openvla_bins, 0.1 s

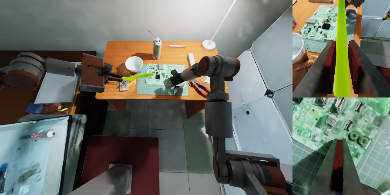R 152 -91 654, -14 4 99, 90 -41 15, 0. L -125 -91 522, 83 8 55, 16 91 -37, 13. Camera 591, -2 -39 -92

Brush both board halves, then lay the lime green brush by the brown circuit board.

128 128 128 128 128 128 0 129 129 129 128 128 128 0
